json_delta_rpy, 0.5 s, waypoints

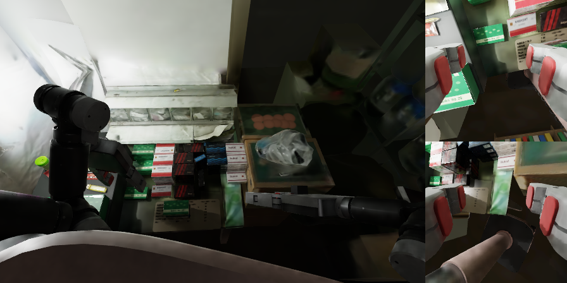R 351 -102 209, 28 51 -82, 32 -85 -42, 106. L 302 386 187, 1 1 -100, 0 -100 -1, 106. Base. Head 12 54. Camera 79 17 878, 56 12 -82, 21 -98 0

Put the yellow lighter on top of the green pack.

{"right": {"position": {"x": 0.0, "y": -0.2, "z": -0.1}}, "left": {"position": {"x": -11.4, "y": 140.5, "z": -9.3}, "rotation": {"roll": 0.5, "pitch": -0.3, "yaw": 0.5}}, "base": {"forward": 0.0, "left": 0.0, "turn_left": -0.1}, "head": {"pan": -0.1, "tilt": -0.1}}
